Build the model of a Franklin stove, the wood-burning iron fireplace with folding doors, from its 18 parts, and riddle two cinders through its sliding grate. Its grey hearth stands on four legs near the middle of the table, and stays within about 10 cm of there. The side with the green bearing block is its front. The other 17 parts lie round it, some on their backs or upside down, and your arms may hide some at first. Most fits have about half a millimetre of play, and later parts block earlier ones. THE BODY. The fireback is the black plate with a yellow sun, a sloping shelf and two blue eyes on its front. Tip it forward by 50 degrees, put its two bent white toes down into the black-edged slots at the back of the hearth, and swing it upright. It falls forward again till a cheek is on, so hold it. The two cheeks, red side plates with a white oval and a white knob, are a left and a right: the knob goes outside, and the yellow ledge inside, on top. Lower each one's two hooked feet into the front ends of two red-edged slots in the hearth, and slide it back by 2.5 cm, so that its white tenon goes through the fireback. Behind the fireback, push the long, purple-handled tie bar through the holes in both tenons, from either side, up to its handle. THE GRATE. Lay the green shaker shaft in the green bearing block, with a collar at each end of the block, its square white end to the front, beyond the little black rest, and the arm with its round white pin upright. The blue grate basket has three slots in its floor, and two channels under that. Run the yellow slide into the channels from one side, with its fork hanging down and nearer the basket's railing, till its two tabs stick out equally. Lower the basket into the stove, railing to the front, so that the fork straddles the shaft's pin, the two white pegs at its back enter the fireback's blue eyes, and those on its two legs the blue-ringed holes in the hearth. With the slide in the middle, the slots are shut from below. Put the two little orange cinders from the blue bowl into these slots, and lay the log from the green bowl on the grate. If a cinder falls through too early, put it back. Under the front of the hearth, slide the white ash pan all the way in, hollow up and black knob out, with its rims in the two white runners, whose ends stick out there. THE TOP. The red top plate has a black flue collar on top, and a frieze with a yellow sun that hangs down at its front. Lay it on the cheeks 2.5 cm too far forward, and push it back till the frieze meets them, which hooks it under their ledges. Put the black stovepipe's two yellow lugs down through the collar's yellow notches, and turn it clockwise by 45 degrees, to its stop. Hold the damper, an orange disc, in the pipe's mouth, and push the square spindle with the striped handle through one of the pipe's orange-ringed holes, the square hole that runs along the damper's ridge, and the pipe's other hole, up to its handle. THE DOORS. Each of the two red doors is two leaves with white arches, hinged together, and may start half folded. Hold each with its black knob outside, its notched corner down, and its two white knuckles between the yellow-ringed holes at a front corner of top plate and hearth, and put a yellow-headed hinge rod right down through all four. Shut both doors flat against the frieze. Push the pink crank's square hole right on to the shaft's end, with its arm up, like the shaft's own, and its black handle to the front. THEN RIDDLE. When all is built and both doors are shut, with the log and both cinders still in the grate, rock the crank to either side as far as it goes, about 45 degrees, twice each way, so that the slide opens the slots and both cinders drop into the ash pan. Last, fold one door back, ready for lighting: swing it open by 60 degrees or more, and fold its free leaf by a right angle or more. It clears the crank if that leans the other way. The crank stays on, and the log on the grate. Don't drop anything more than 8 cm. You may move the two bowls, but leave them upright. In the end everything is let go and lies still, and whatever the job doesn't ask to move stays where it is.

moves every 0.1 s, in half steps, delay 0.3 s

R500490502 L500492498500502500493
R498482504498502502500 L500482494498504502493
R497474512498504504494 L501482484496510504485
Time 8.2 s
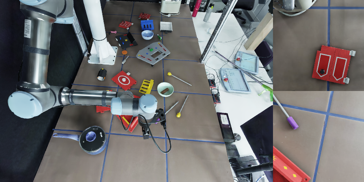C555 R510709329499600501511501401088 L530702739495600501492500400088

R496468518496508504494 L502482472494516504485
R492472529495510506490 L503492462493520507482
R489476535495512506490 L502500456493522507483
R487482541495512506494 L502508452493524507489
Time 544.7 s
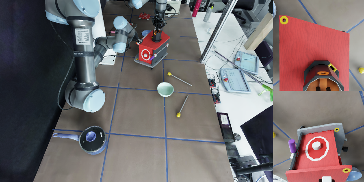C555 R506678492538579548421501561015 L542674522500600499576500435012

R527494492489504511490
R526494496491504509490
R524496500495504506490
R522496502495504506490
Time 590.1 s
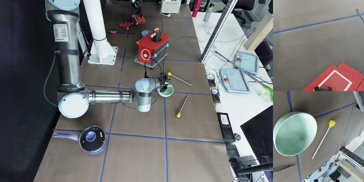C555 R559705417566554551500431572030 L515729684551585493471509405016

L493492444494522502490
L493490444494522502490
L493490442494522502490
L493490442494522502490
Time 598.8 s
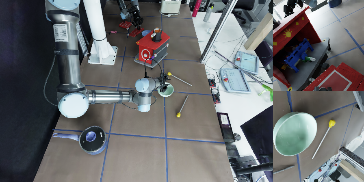C555 R559705417566554551500431572030 L505715593516549414413548512016

L504496453507520463490
L504494452509520463490
L506494451509520461490
L506496451511522461490
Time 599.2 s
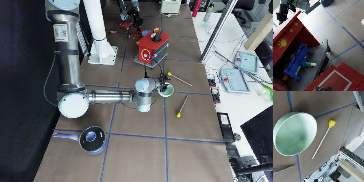C555 R559705417566554551500431572030 L506715588515549414421558519016

L506496451513522461490
L508496451515524459490
L508496451515524459490
L508496451517526458490
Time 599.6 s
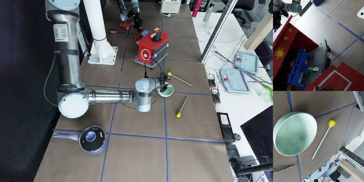C555 R559705417566554551500431572030 L506714582516549415435570528016

L508496451517528458490
L510496453518528456490
L512496453518530456490
L514496455518532454490
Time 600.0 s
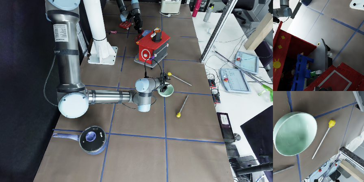C555 R559705417566554551500431572030 L507714576516552416451578539016

L516496455518534454490
L518496456518536454490
L518496456516536455490
L520496456516538453490
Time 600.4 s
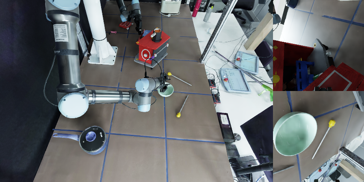C555 R559705417566554551500431572030 L508714570515555418471582550016

L522496456514540453490
L525498458510542453490
L527502460508544453490
L522502470507534463490
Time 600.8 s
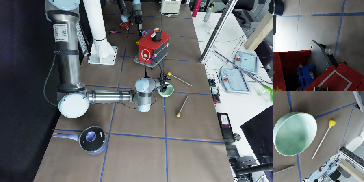C555 R559705417566554551500431572030 L510714565514558420495581558016

L522502474503534466490
L522502476501532468490
L520502480500530472490
L522500480498528474490
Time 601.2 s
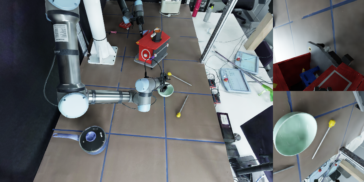C555 R559705417566554551500431572030 L513714560511559420520578560016

L522500480498526476490
L523500482498522478490
L523500484499516482490
L523500486499510488490
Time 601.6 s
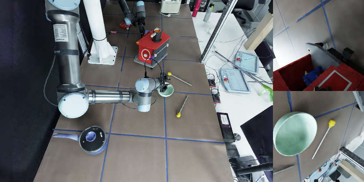C555 R559705417566554551500431572030 L515714557508558419537574556016

L521502486500506494490
L519502488
L519502488
L517500491
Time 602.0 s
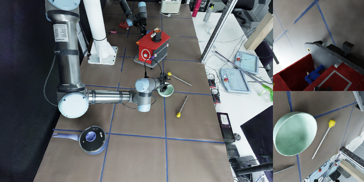C555 R559705417566554551500431572030 L517714554506556418547571552016

L515500493
L513500493
L514500495
L512500495
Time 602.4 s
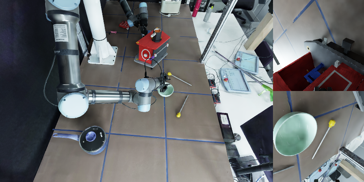C555 R559705417566554551500431572030 L519714553505556418548571552016

L512500495
L512500497
L512500497
L510500497
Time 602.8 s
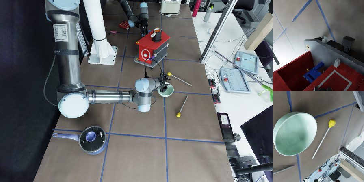C555 R559705417566554551500431572030 L520715552505556418548571552016

L510500497
L510500497
L510500497
L510498497
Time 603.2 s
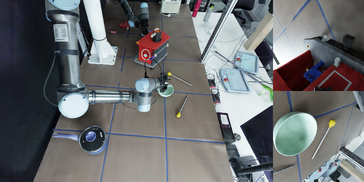C555 R559705417566554551500431572030 L521715551505556418548571552016

L510498497
L510498497
L510500497
L508500499
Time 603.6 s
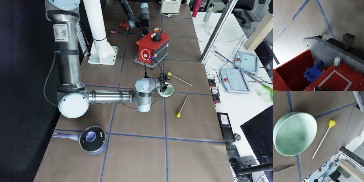C555 R559705417566554551500431572030 L522715550505556418548571552016

L506500500
L504500502
L504498502
L504498502
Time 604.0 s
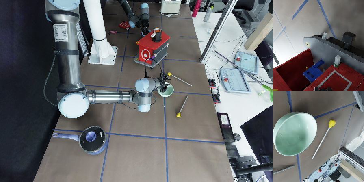C555 R559705417566554551500431572030 L522715550505556418548571552016

L504498502
hold
hold
hold
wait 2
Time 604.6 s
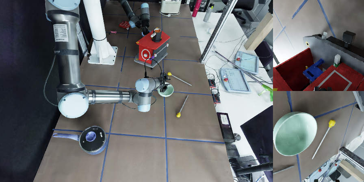C555 R559705417566554551500431572030 L523715550505556418548571552016

L502504500
L502504498
L504504498
L504504496
L506502496
L506502496
L506502496
L506500496
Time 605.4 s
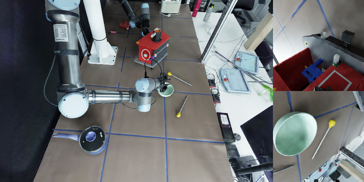C555 R559705417566554551500431572030 L523715550506557418548571552016

L505500494
L503500494
L505502494
L503502494
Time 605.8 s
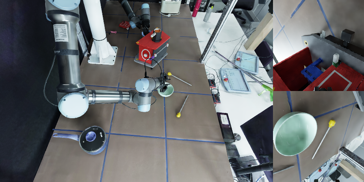C555 R559705417566554551500431572030 L524715549506557418548571552016

L506502496
L506500496
L504500496
L504500496
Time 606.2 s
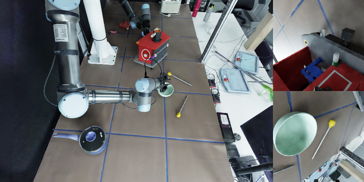C555 R559705417566554551500431572030 L525716549506557418548571552016

hold
hold
hold
hold
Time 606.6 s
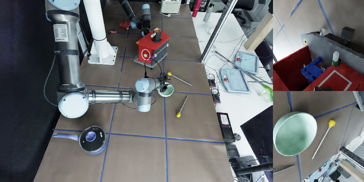C555 R559705417566554551500431572030 L525716548506557418548571552016

hold
R502492500492494495500 L500498500498498498490
R504486498481488490500
R510480497470480482500
R516476495462474477500
R523478492456470474500 L496502500
R529480490454468472500 L496502500
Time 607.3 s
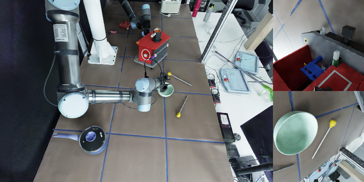C555 R559704416566555551498433574030 L526716548506556417548571552016

R535484489452468472500
R541488487452468472500
R543492486452470472500
R545496484452472474500
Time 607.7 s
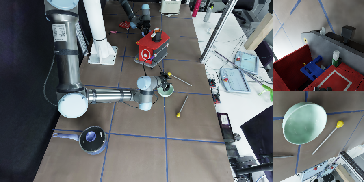C555 R561702415566557549482448584030 L526716548507556417548571552016

R547500482452474476500
R547502482452474478500
R547504482454476480500
R547506480454476480500
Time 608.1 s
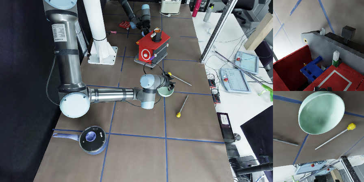C555 R566701414567558546466469589030 L525716548507556417548571552016

R547506480454478482500
R547508480456478482500
R547508480456480484500
R547510480456480484500
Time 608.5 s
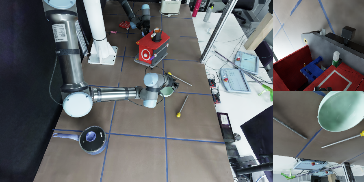C555 R572701412568561542455490589030 L525716548507556417548571552016

R547510480456480484504
R547512480457480486500
R544512478457478486505
R544514478457478486505
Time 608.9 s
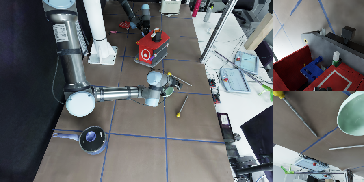C555 R577702410569563536447509584030 L525716548507556417548571552016

R544514478455478488500
R544514478455478488500
R542516476455478488500
R542516476455478490500
